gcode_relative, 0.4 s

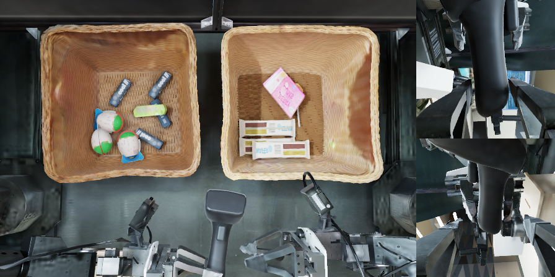R -56 -50 241, -2 100 -2, 0 -2 -100, 61. L -83 7 240, -1 -100 -2, -1 -2 100, 37. Camera 115 20 801, 5 0 -100, 1 -100 0

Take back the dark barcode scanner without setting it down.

T1 G91 G1 X-0.9 Y26.6 Z-0.4 A0.0 B0.0 C0.0 S62.0
T2 G91 G1 X0.0 Y0.0 Z0.0 A0.0 B0.0 C0.0 S0.0
